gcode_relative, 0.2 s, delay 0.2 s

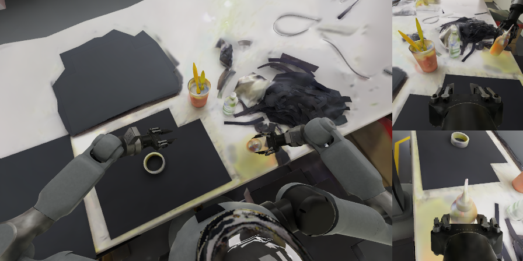R 254 -334 101, 32 51 -80, 94 -26 21, 62. L 431 -12 170, 8 -79 -61, -99 -11 1, 40. Camera 99 31 1056, 33 -15 -93, -42 -91 0

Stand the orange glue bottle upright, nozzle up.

T1 G91 G1 X-1.2 Y-1.0 Z-6.5 A3.4 B2.7 C-4.0 S21.3
T2 G91 G1 X-7.4 Y10.1 Z7.9 A0.4 B-0.4 C-2.0 S40.3
